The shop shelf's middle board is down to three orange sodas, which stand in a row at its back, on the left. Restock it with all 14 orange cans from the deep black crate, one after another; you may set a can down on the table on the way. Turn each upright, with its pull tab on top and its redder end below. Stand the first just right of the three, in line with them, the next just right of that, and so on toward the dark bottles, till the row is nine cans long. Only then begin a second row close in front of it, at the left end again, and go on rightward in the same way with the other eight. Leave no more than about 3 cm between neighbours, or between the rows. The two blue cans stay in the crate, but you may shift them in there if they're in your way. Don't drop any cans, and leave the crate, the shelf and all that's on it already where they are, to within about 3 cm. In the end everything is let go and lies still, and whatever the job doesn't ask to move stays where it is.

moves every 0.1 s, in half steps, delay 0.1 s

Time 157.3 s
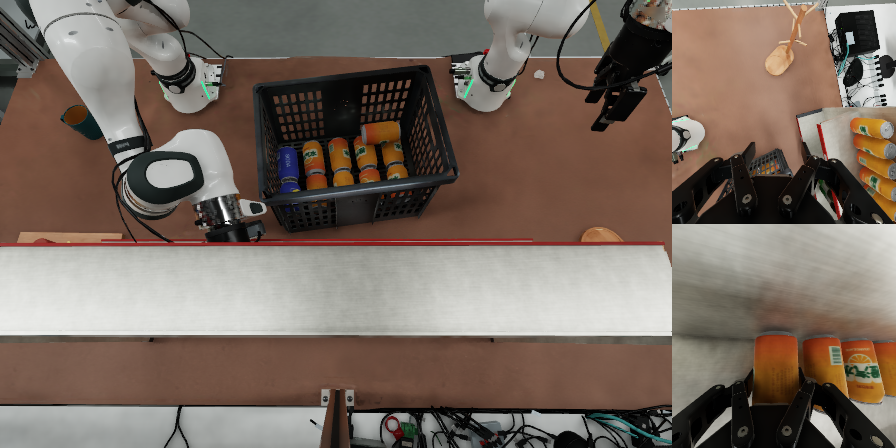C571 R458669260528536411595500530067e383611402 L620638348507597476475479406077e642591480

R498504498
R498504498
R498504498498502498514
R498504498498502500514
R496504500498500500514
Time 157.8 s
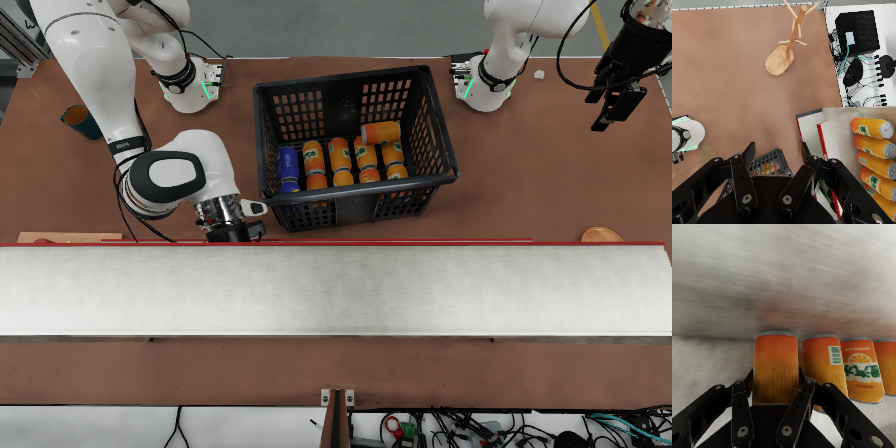C571 R458669259528535411596500530070e383611402 L620638348507597476475479406077e642591480

R496504500500500500508
R496508502
R498508502
R500508504
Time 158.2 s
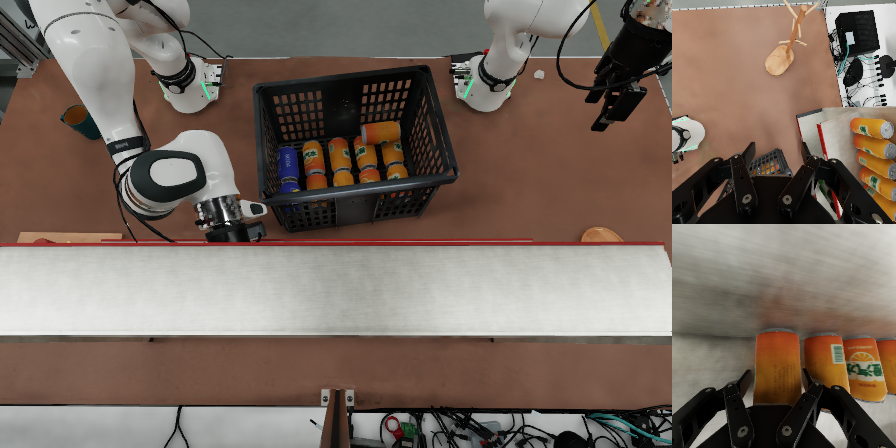C571 R458668259527534410596500529081e383611402 L620638348507597476475479406077e642591480

R500508504
R500508504
R500506504
R500504502
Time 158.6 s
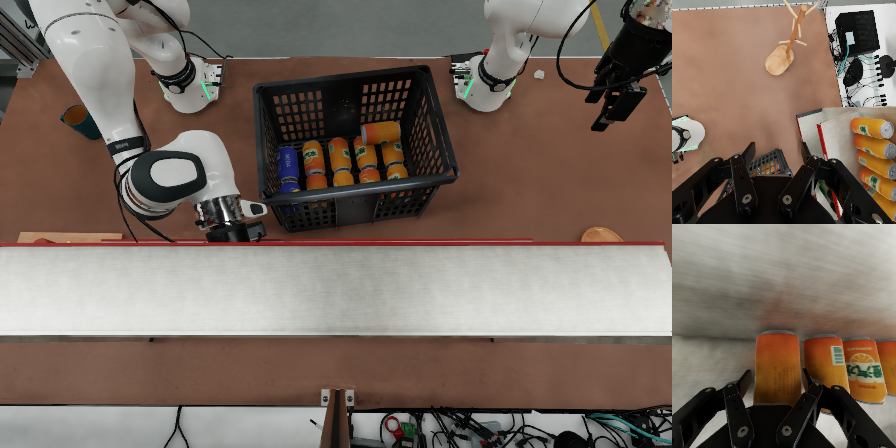C571 R458669259527534410596500529081e383611402 L620638348507597476475479406077e642591480

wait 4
R498498510
R496494518
R492490526
R490486532
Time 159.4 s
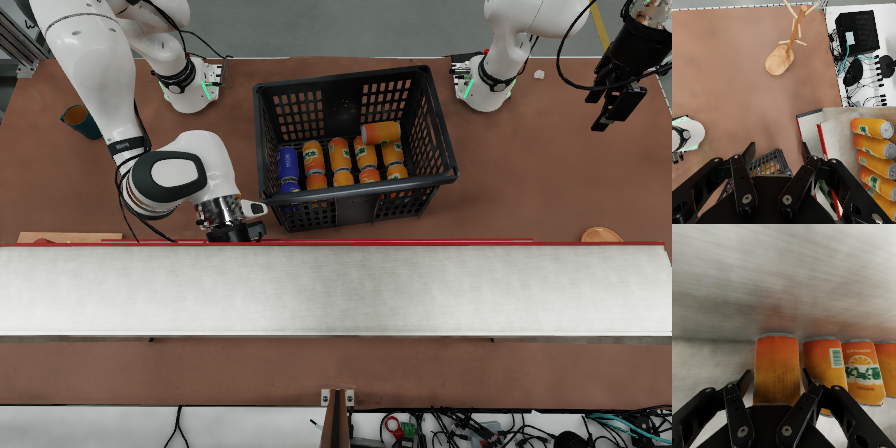C571 R458670260528535410596500529081e382610403 L620638348507597476475479406077e642591480

R484480538
R482476542
R477468550
R473464556498500502500
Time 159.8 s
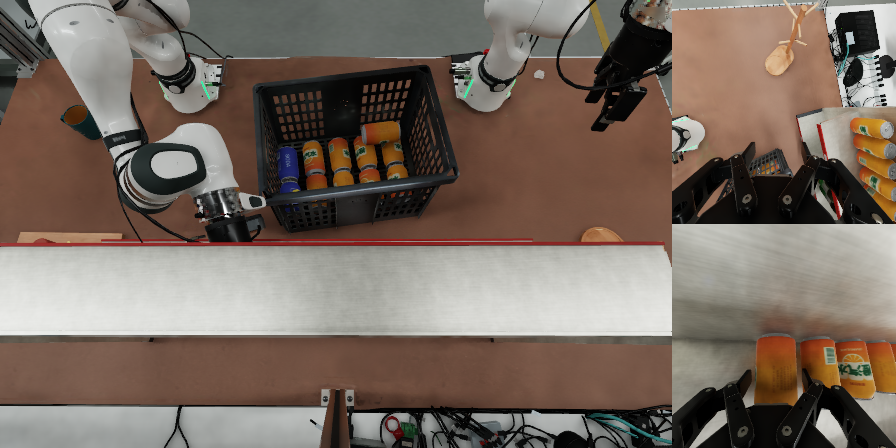C571 R457669264528535411595499530081e382607406 L620638348507597476475479406077e642591480

R475452578498504498500
R479444600500506494500
R501446616500514484500
R519450624500524474500
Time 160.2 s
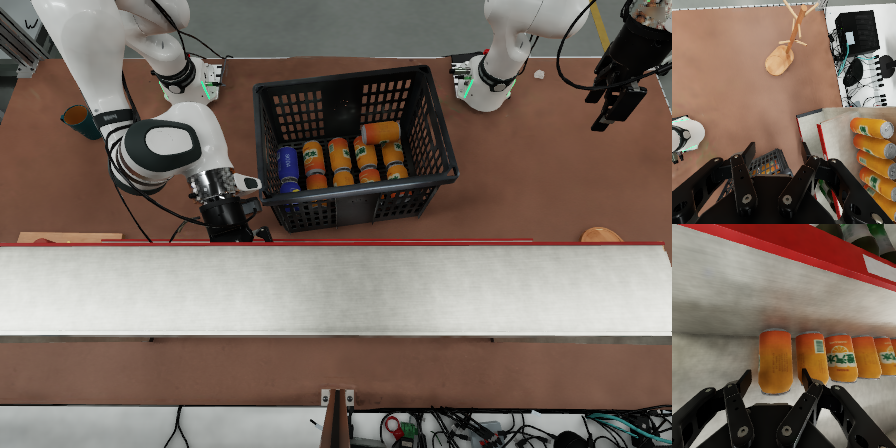C571 R456663273529535411595497530081e380601414 L620638348507597476475479406077e642591480

R537462620500532468500
R549476615502536466500
R565490623504542460500
R577498629506548454500
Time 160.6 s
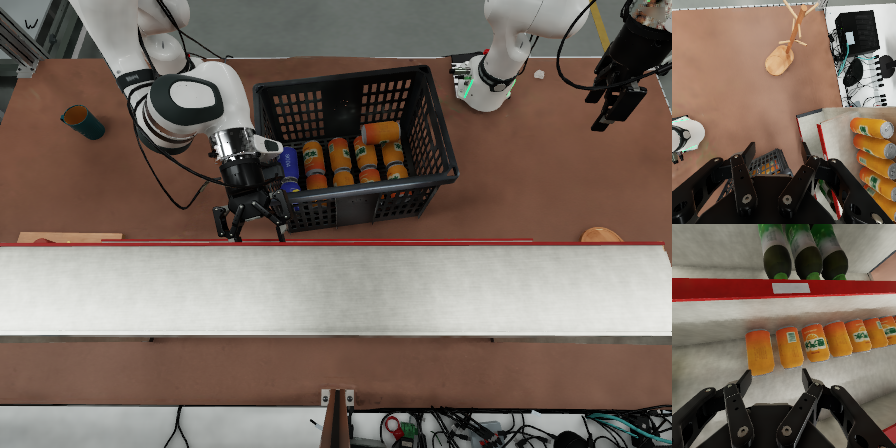C571 R465658290523533408596480517081e381594427 L620638348507597476475479406077e642591480

R590508639510552454500
R594514647514554454500
R592524649522554458500
R590532647528552460500
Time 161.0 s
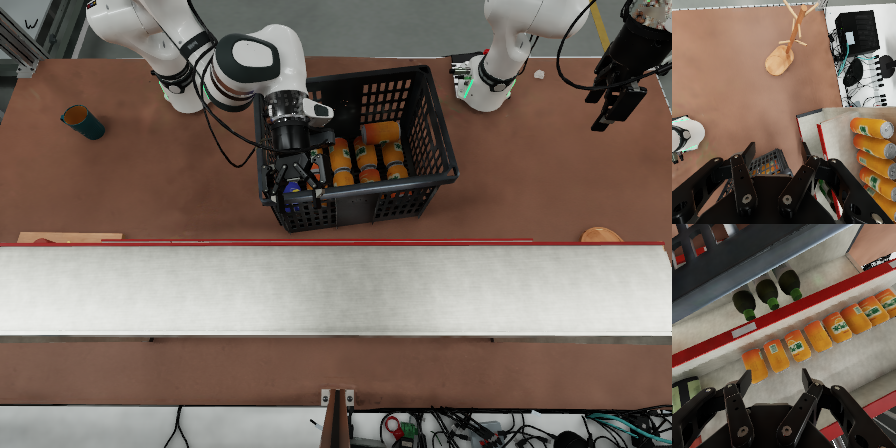C571 R482660312508535407590457491081e386593434 L620638348507597476475479406077e642591480

R588546639536552462500
R593558631542550462500
R599576623552550463500
R603592619560550465500
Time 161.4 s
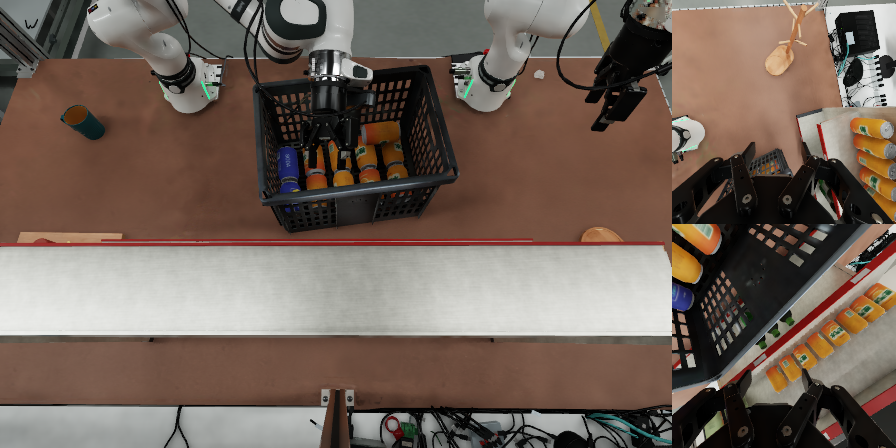C571 R494666337494551414574444462081e393594436 L620638348507597476475479406077e642591480

R601606617568550469500
R601614619574548473500
R599622623582548477500
R599624627586546481500
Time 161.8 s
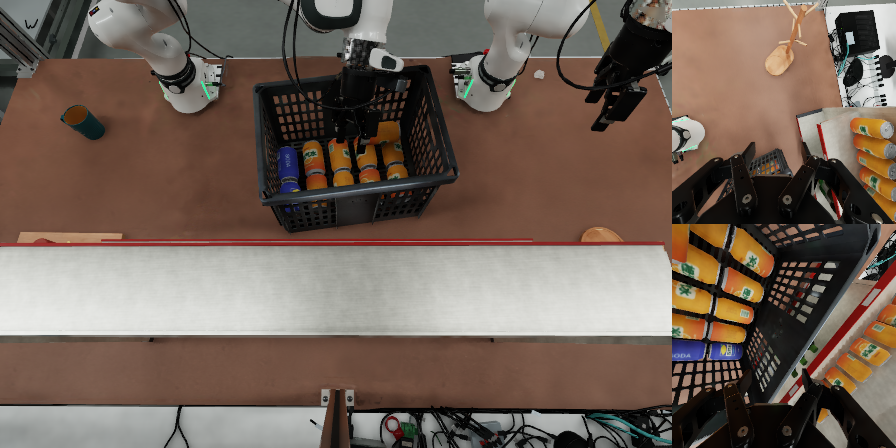C571 R507680358487577438552452429081e403601430 L620638348507597476475479406077e642591480

R595624629590544485500
R593622629594542487500
R585610621590538491500
R577598609584534493500
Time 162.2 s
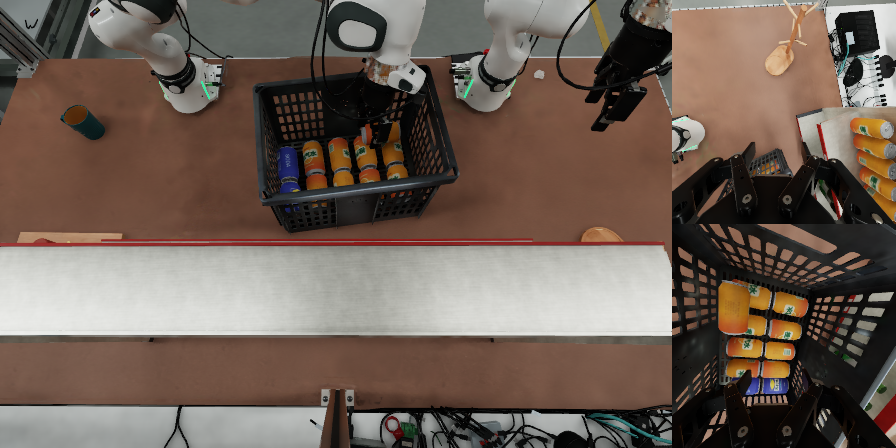C571 R520699379486598485529490405081e414615419 L620638348507597476475479406077e642591480

R565580593570526495500
R555564581560522497500
R543546570548516499500
R535532562542514500500
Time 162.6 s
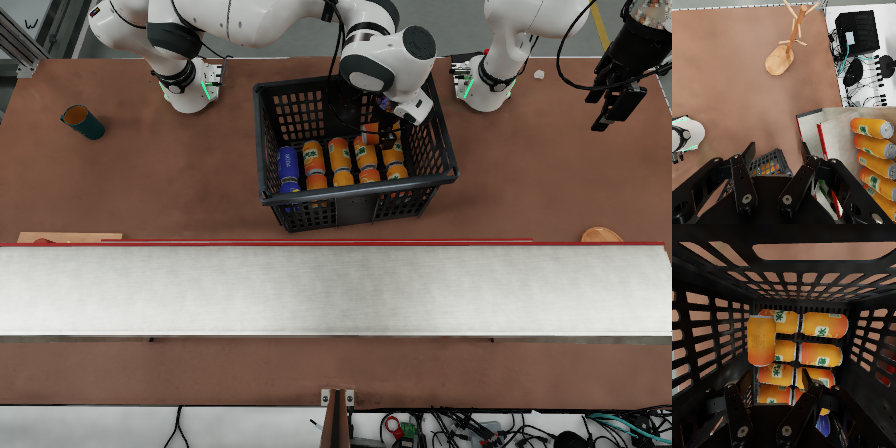C571 R527710389489598514519516403081e420627413 L620638348507597476475479406077e642591480

R531520554534510500500
R525514550530508500500
R518508538522506502500
R512504530516504502500
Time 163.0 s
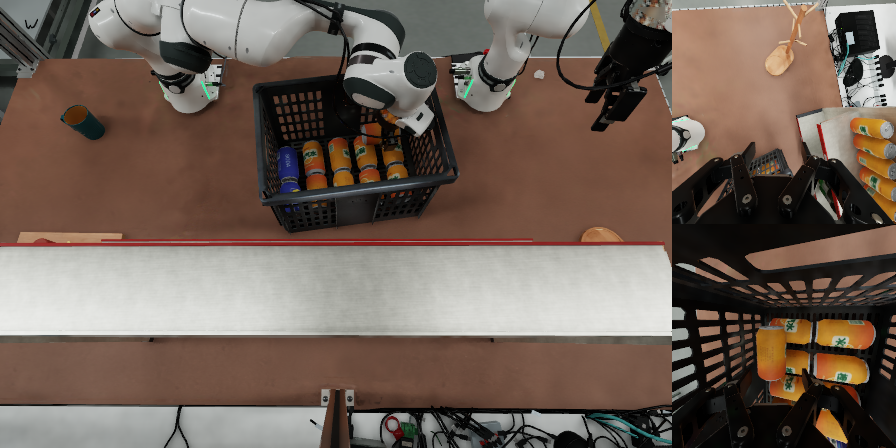C571 R530714394491596528514529405081e423633410 L620638348507597476475479406077e642591480

R510500524512502502500
R508498524510502502500
R506496524508502502500
R506498522508502504500
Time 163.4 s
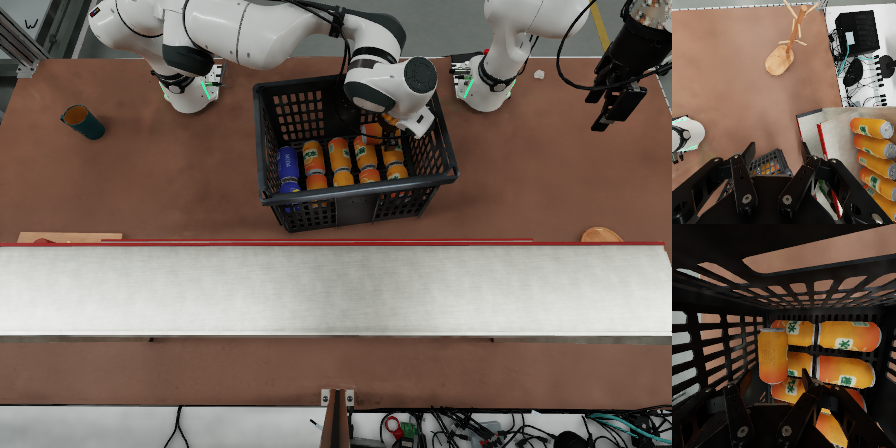C571 R531715395492595530513531406081e423635410 L620638348507597476475479406077e642591480

R506500518508500502500
R506502510
R504504504
hold
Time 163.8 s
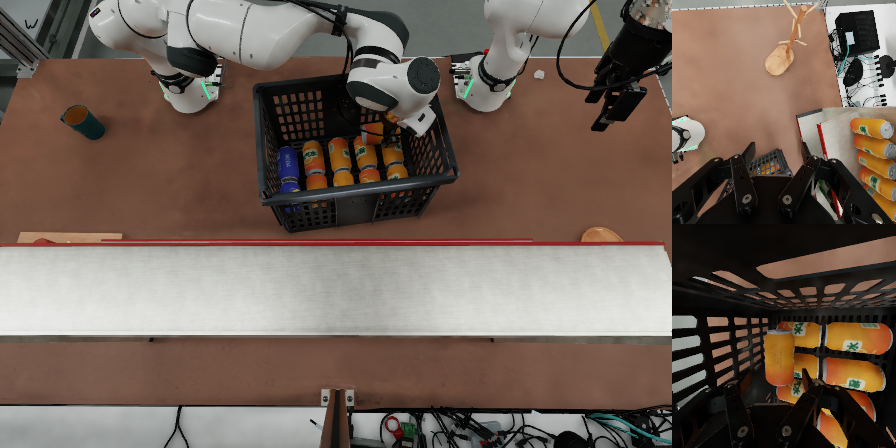C571 R532715398491594533513534407081e424636410 L620638348507597476475479406077e642591480

hold
R498496498
R498496498
R498496500
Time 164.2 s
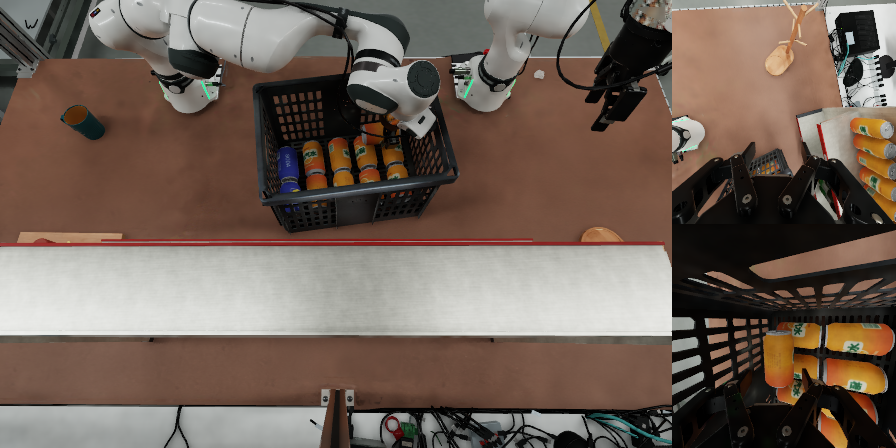C571 R532715398491594534512535407081e425637410 L620638348507597476475479406077e642591480

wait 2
R496516508
R492534514500500502500
R490544518
R492552520
R494554516
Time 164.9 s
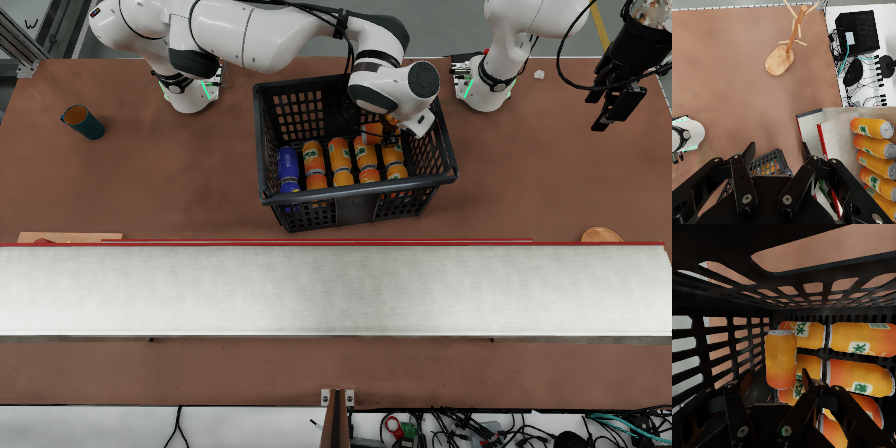C571 R531718400490593535513536408081e425637410 L620638348507597476475479406077e642591480

R494550512
R492548508
R492544506
R492544506
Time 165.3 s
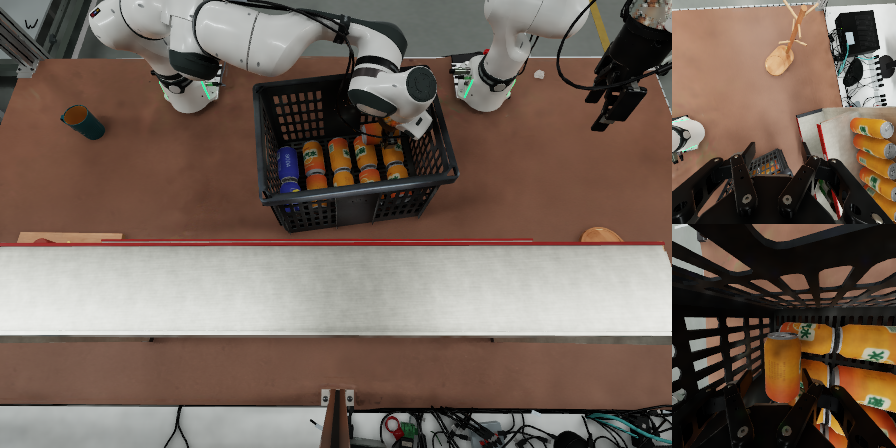C571 R531723403489593535514537408081e425638410 L620638348507597476475479406077e642591480

R492544506
R492544506
R492544506
R494534502
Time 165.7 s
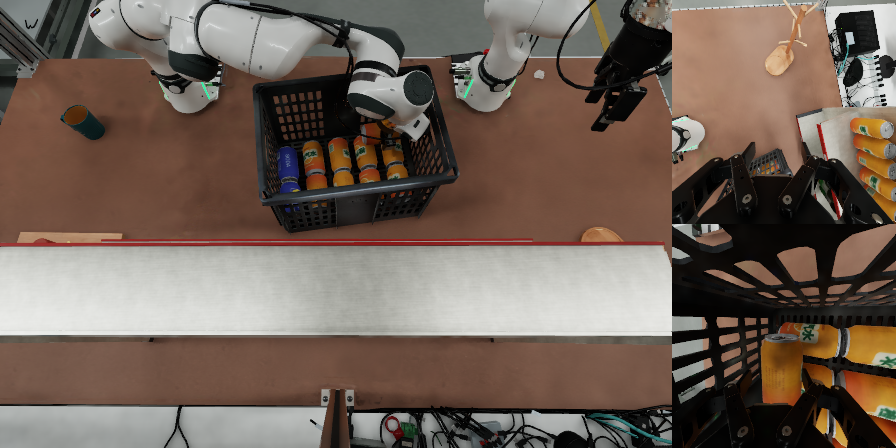C571 R531728405489593535514537408081e425638409 L620638348507597476475479406077e642591480

R494526500
R494518496
R496514496
R496514494
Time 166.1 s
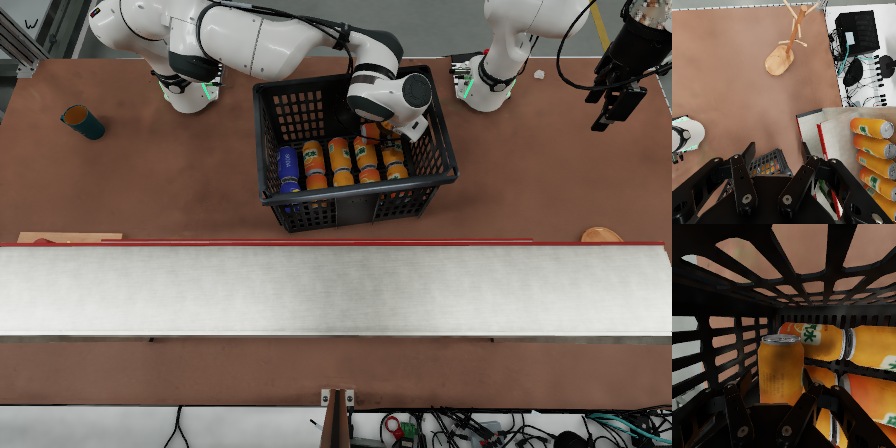C571 R531730405489593536514537408081e425639409 L620638348507597476475479406077e642591480

R496514494
R494512496498504500460
R492506496498502500460
R494500496498500500460
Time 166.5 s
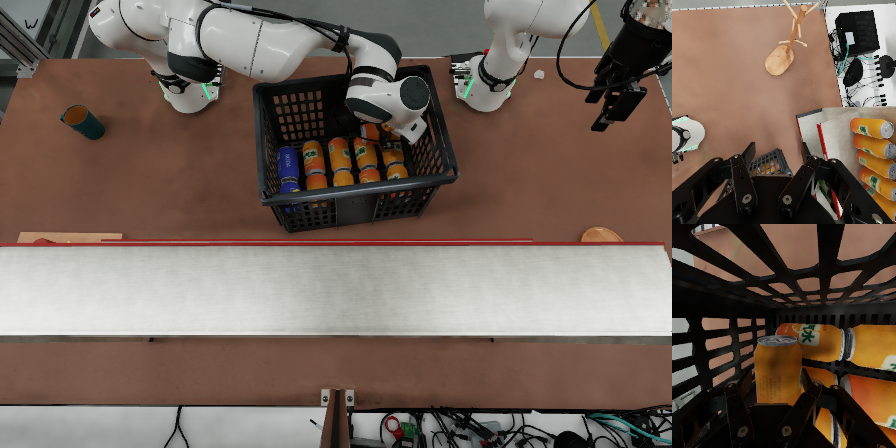C571 R531732405491593536512537408073e424639409 L620638348507597476475479406077e642591480

R494492498498500500460
R494492498498500500460
R494492498498500500460
R494492498
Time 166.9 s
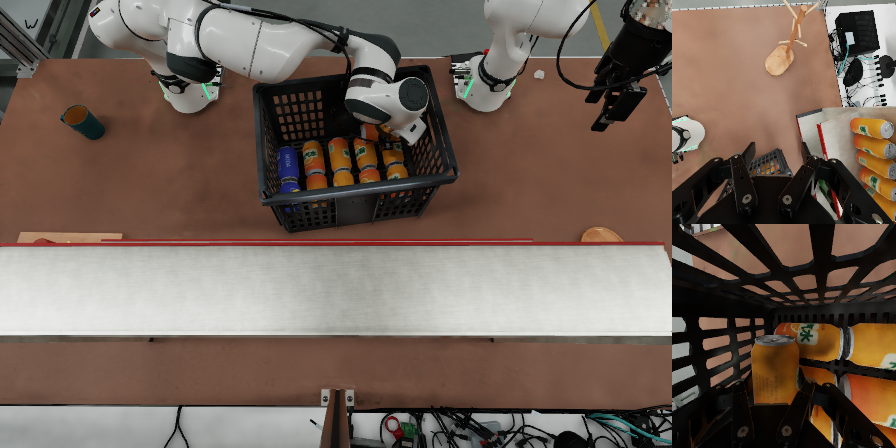C571 R531732404491593536511536408067e424638408 L620638348507597476475479406077e642591480

R496492498
R496492500
R498492500
R498492500
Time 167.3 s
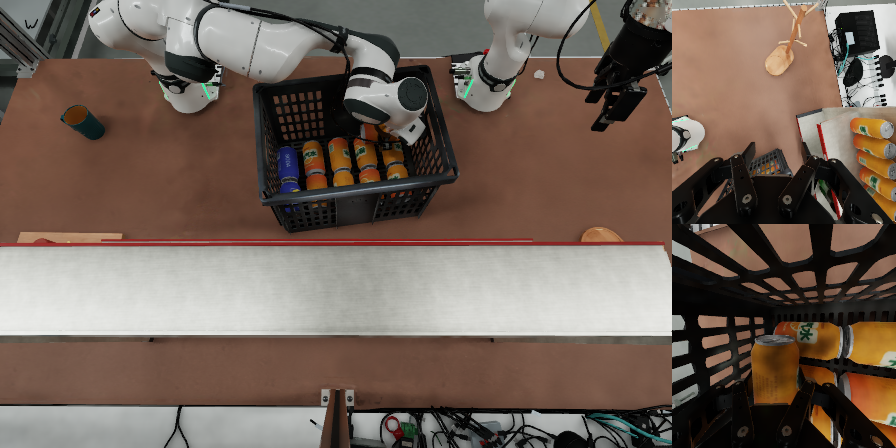C571 R530732404491593535511536407067e423638408 L620638348507597476475479406077e642591480

R500492500
R502492500
R504492500
R504494500
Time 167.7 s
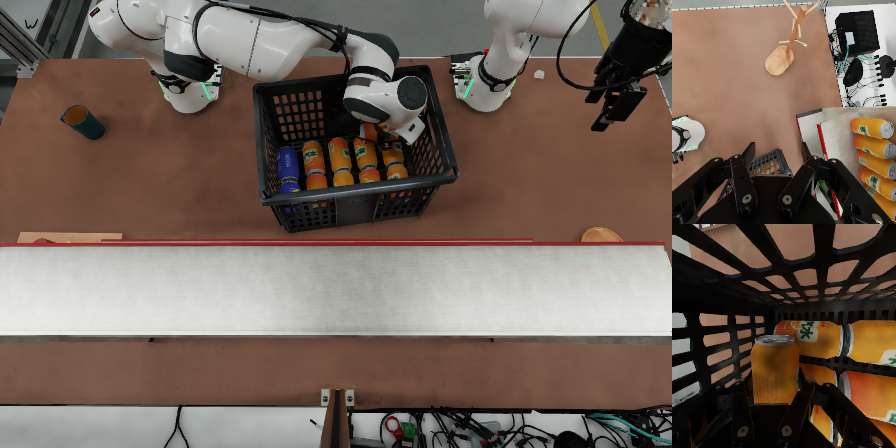C571 R530731404491593535512536407067e423637408 L620638348507597476475479406077e642591480

hold
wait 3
R500486496
R496472490
R494448480
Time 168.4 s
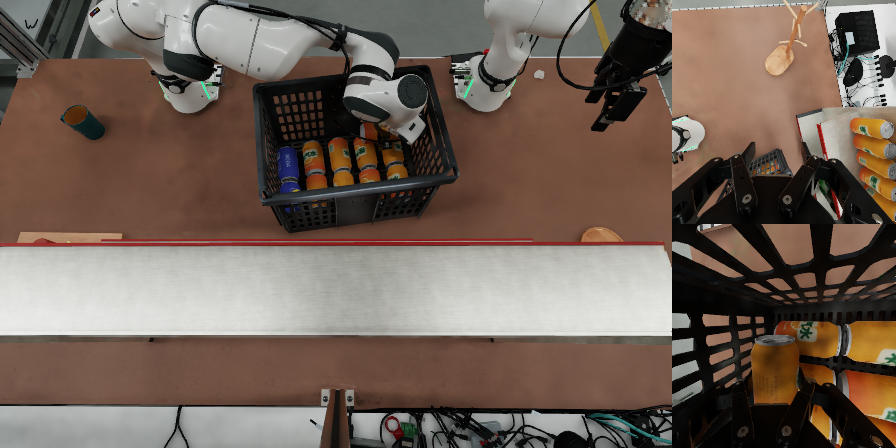C571 R530730404491593534512535407067e423636408 L620638348507597476475479406077e642591480

R490428472
R488398460
R489376452502500502490
R475358436488506506490
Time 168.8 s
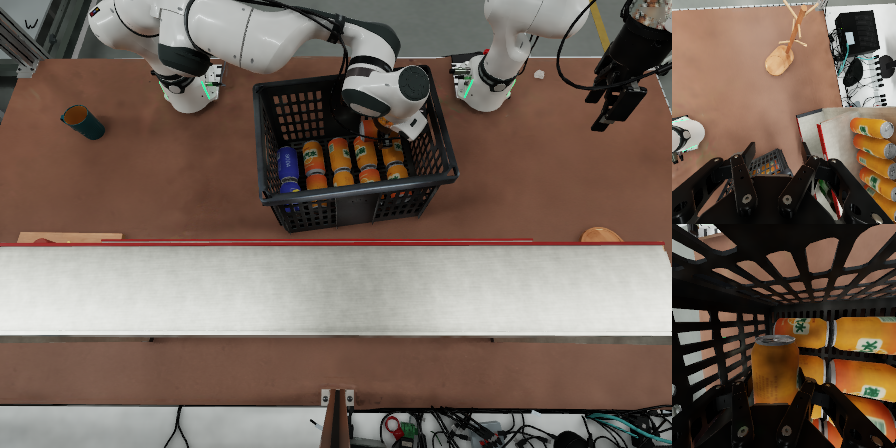C571 R528721400491594532511533406067e422633409 L620638348507597476475479406077e642591480

R463350426474512510490
R441354413452522515490
R423360399434532521490
R405368387418542521490
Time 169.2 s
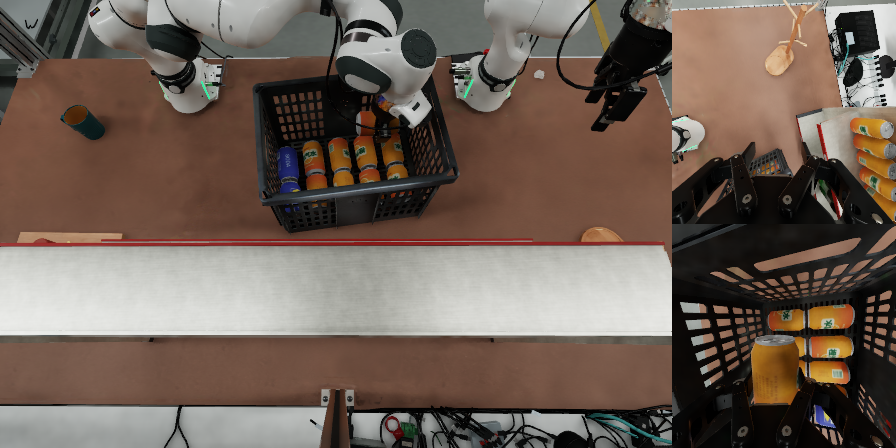C571 R524699389489597520502521402067e418624413 L620638348507597476475479406077e642591480

R391378385410548519490
R381388381404552513490
R377396377400554507490
R375406373398554497490
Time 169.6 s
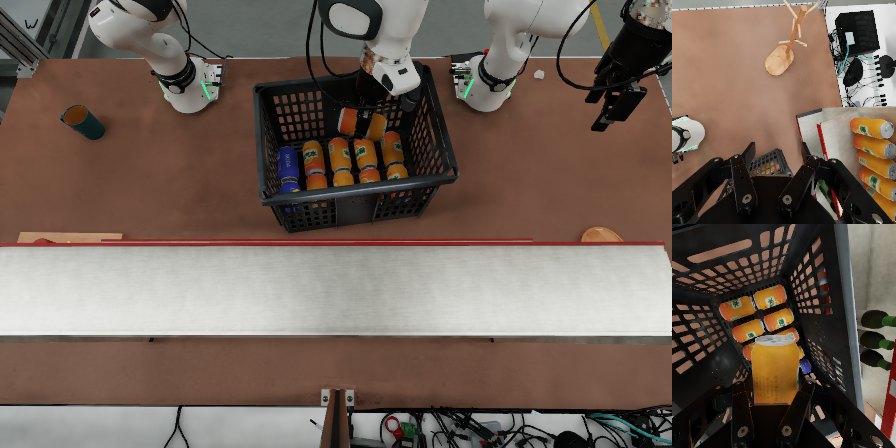C571 R510680372481596481477477405067e410609423 L620638348507597476475479406077e642591480

R375412371398552489490
R373418369398548479490
R371420369400544473490
R371424369402538465490
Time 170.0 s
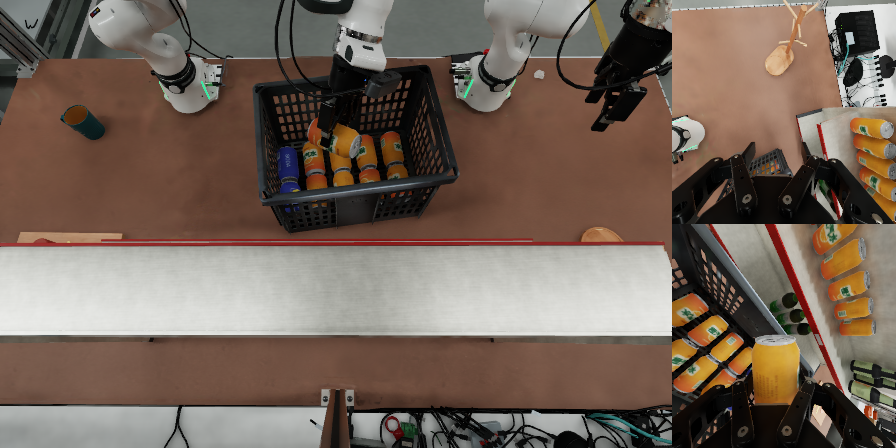C571 R493667352474577442450438440067e399598434 L620638348507597476475479406077e642591480

R371426369404532459490
R371434367409522451490
R371440367413514447490
R371450369423504441490
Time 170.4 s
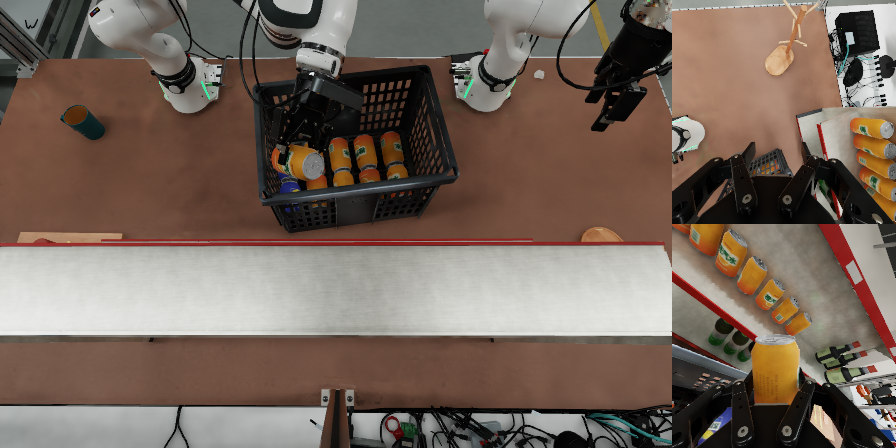C571 R474658331474546415427433486067e390592441 L620638348507597476475479406077e642591480

R373456371429498439490
R377464375441488437490
R381468377449482437490
R389474379461478440490
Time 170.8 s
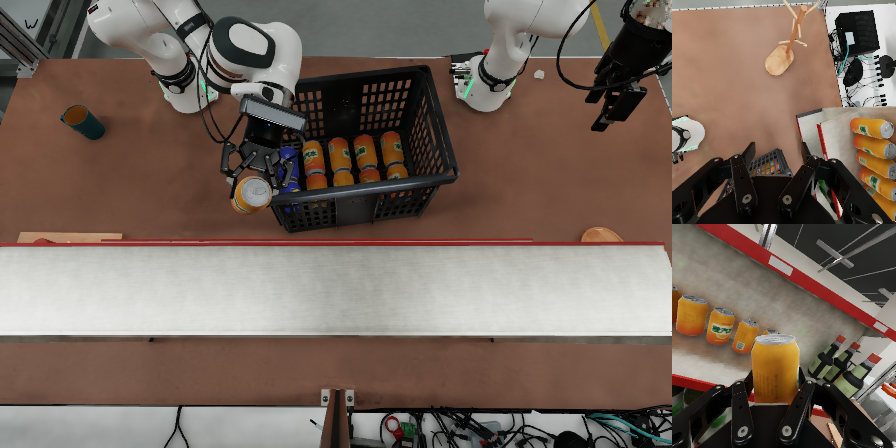C571 R453654309483518403409460508067e382589443 L620638348507597476475479406077e642591480

R395478381471476444490
R413486375481474450490
R429492367488474456490
R470506360494480470490
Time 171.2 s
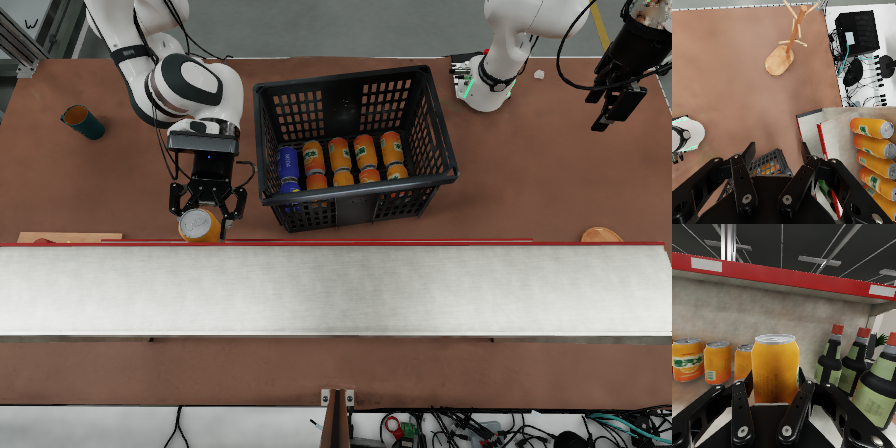C571 R433653292498507400401490501067e378589439 L620638348507597476475479406077e642591480

R508518352496486482490
R544528360496490494490
R563536369496492498490
R563536387496492500490
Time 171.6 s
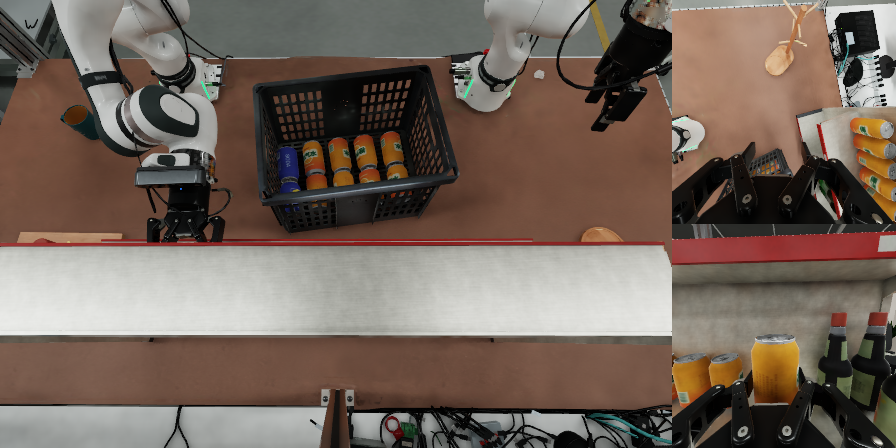C571 R427657276503506400400501497067e378593429 L620638348507597476475479406077e642591480

R555530401496492502490
R549520415496492502490
R543512426494494502490
R537500444494494502490
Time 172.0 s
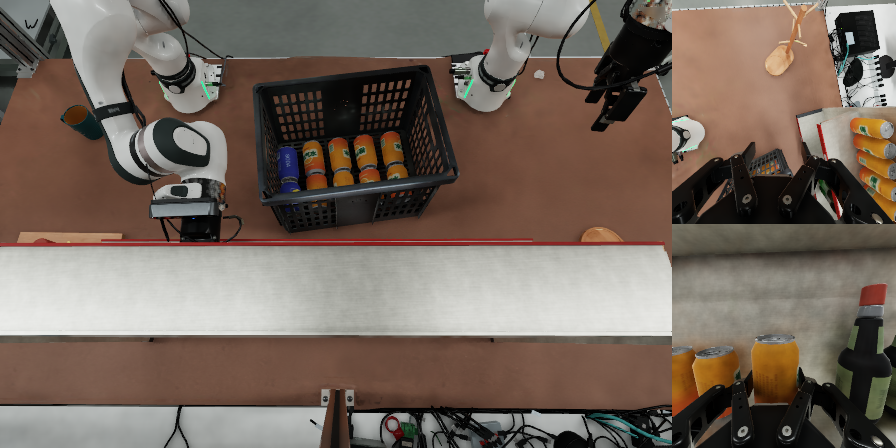C571 R431664266503507400400501497067e382599418 L620638348507597476475479406077e642591480

R532492458494494502490e504526462
R530486468494494502490e500518472
R526482472494494502490
R520482474494494504490
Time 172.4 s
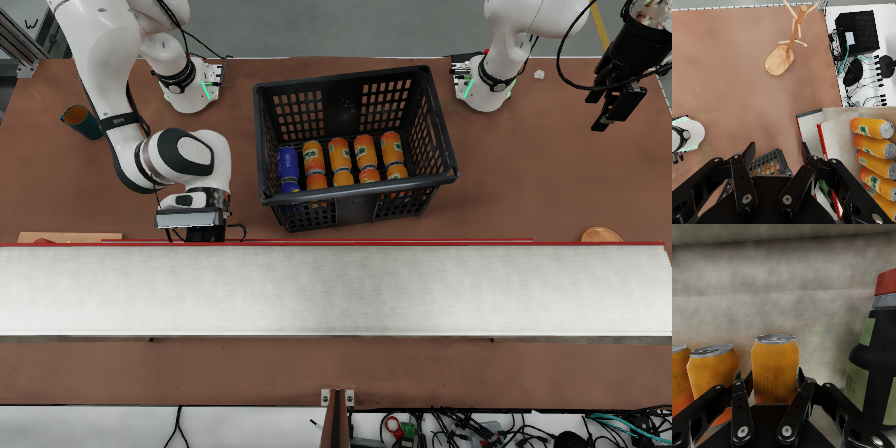C571 R433666263504507400400502497067e383601414 L620638348507597476475479406077e642591480

R518484474494494506490
R516488476496496504490
R512494480
R510498488
